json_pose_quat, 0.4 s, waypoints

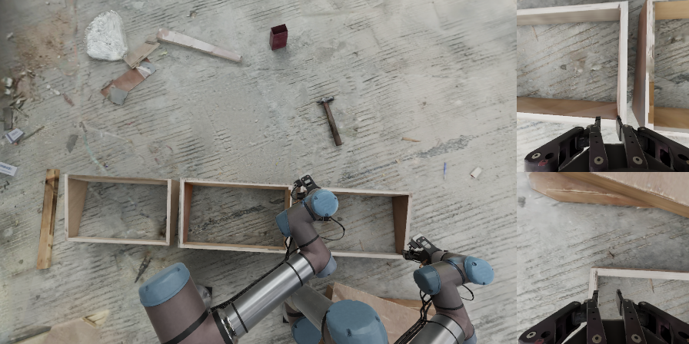R 293 -700 128, 0 0 -100, -5 100 0, 32. L 521 -262 191, 17 -11 -98, -1 99 -12, 28. Camera 439 -37 1120, 18 1 -98, 5 -100 0
{"right": {"position": [0.293, -0.700, 0.128], "rotation": [0.000, 0.025, -1.000, -0.001], "gripper": 0.032}, "left": {"position": [0.521, -0.262, 0.191], "rotation": [0.086, -0.010, 0.995, -0.059], "gripper": 0.028}}

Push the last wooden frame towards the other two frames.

{"right": {"position": [0.294, -0.701, 0.164], "gripper": 0.069}, "left": {"position": [0.521, -0.235, 0.211], "rotation": [0.085, -0.010, 0.995, -0.058], "gripper": 0.068}}
